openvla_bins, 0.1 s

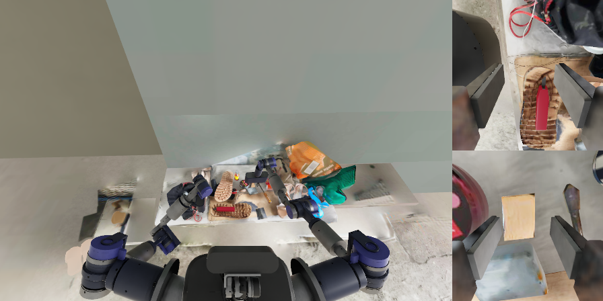R 211 263 1509, -2 57 82, 100 -5 6, 44. L -142 345 1239, -1 64 76, 1 -76 64, 44. Camera 1339, 1 -65 -76

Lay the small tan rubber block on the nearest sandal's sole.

128 129 129 128 128 128 102 128 128 128 128 128 128 119
